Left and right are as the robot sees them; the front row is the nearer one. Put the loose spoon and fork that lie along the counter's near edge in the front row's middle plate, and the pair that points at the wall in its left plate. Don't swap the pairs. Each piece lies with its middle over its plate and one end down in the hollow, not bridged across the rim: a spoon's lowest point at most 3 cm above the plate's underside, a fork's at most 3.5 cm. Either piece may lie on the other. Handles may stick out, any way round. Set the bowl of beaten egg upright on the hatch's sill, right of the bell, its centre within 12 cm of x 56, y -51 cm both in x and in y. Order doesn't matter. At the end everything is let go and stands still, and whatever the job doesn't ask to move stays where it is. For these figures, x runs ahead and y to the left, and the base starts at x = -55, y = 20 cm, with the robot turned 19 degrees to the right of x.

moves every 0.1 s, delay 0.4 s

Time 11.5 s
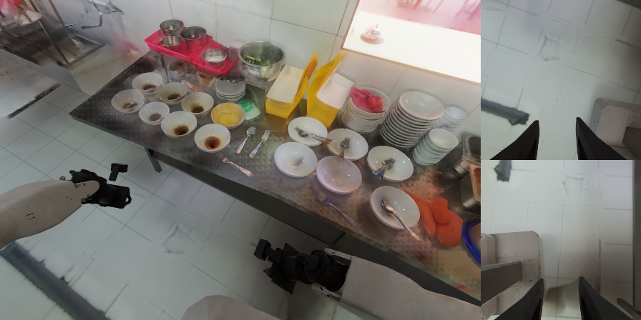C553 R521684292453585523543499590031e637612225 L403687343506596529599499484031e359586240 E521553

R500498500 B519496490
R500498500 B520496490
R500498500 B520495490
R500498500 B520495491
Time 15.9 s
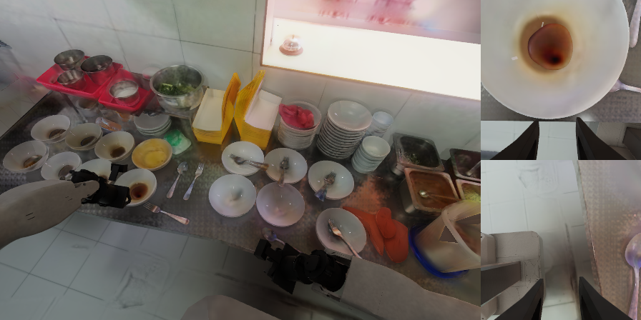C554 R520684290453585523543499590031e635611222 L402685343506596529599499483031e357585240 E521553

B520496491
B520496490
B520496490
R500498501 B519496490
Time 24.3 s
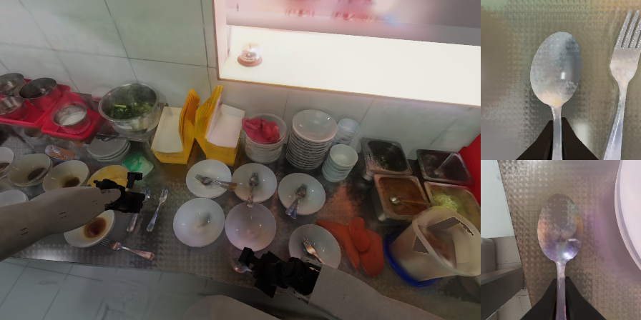C554 R510700290453585522545502589008e622625219 L409701349507596528599497484008e361589254 E521553

R495488516497511498493 L551474471492504501493e499487511
R499490518498509497493 L545490478494504500493
R506486532501511496493e499484532 L532494491497502501493
R505488531500511496493e497487530 L533489497498502501493e506503517
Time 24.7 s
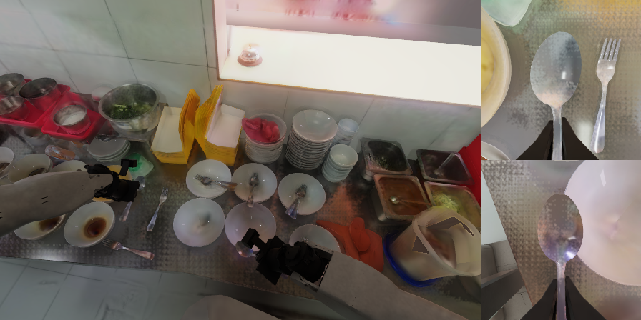C554 R513684297460588527557501582008e623624220 L411685349504596528599501485008e357579256 E521553

R502490527500510496493 L537488497498502500493e507505516
R500491524500510497493 L537490493498502501493
R499494519498511497493e489499516 L540490492498502501493
R500496518498511497493e490497517 L545491491497501499493e513521511
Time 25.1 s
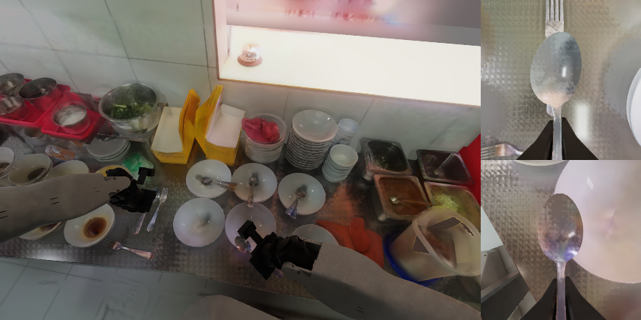C554 R512683300467591526568504573008e622621229 L427683338503598517598500481007e358579260 E521553

R501494522498510497493 L546493489496501498493e513518515
R502492526499511496493 L541493489496501500493e514517516
R502493524499511496493e489493521 L541490494498501501493e514508526
R498500516496509496493e490489526 L547492493497501500493e515491547
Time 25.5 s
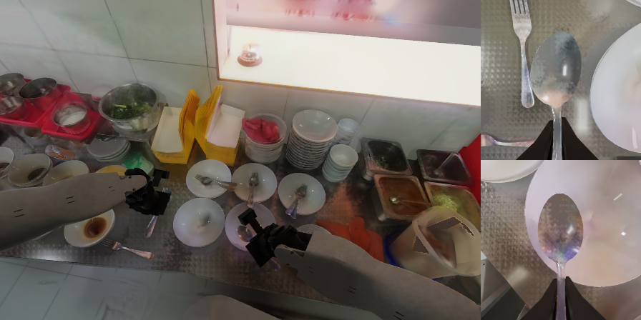C554 R512684306475593526578504562008e618622235 L439682333502599513598501480007e361585262 E521553

R500500517496508496493 L546496488495502501493e517478561
R504494528500509496493 L543497489494501502493e520471569
R502494520500506498493e497482525 L540496491494501503493e521469570
R500502509497503497493e500477528 L534502493492501504493e523471570
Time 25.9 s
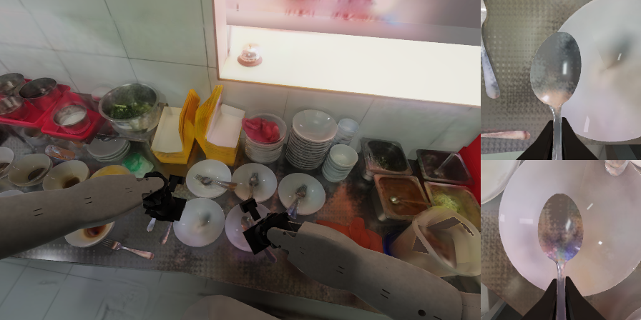C554 R513685311483596524587503550008e613622241 L450682327502600507598499479007e365590266 E521553

R503503510497501496493e499476529 L529507494491500505493e525474568
R504497519499502497493 L524511494489500505493e525477564
R503496517500502498493 L519513495489500506493e525479561
R502499510499501498493e499480521 L515514498489500506493e525480557
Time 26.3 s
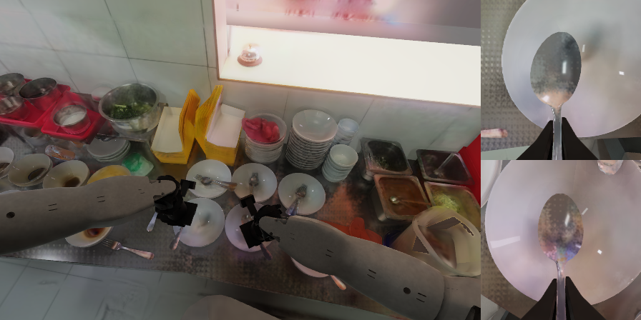C554 R512688314489598519591502542008e609620247 L458684324504600504597497477007e368591273 E521553

R502501506499501498493e500476524 L512514500490500506493e524482553
R502497510499501498493 L509515502490500506493e524484549
R503491520 L507515503490499506493e523486546
R502494514500501498493e497485515 L506514505491499506493e522488542
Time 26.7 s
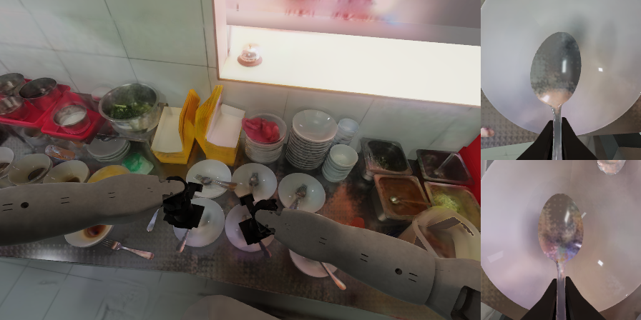C554 R513690317492598516592501540008e608616254 L462685322504600500597496476007e370590278 E521553

R502497507e499486512 L505510506493499505493e519489536
R501493508 L503507508495500504493e516490530
R501488513503501501493 L502503510497500503493e512490523
R502491510 L501499511e509492517
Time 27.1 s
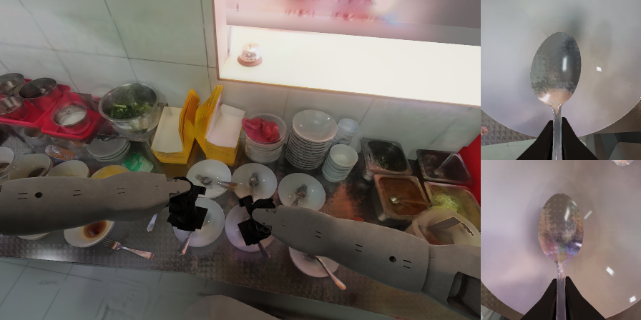C554 R513693317494599511592501539008e607611260 L464688320502600493597497476007e373588285 E521553

R502492508 L501496512e505494511
R502493507 L501494511
R502493507 L500495507
R501495505 L499497502
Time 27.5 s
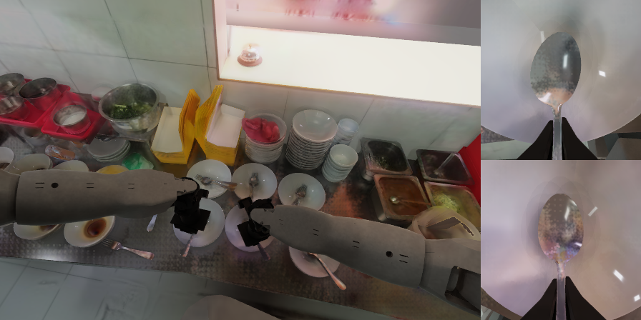C554 R512694316494599509592502540008e607609262 L465692319498599487597499476007e376587291 E521553

R501497502 L499498502
L499498502
L499498501
L499498501
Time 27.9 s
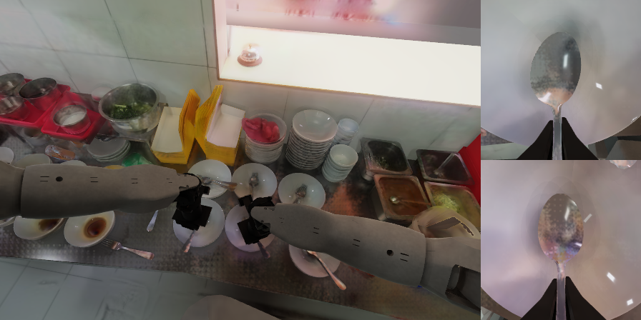C554 R512693317494599510592502539008e607609262 L465691322498599488597499476007e377586293 E521553

L499498501
hold
hold
hold
hold
R499498500
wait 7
R501505500 L499505500
R502512501500499499493 L498512500
R501513501 L496513500499499501493
R502513499 L499512497
R499508498 L501507497
R499504499 L501504498e503496505
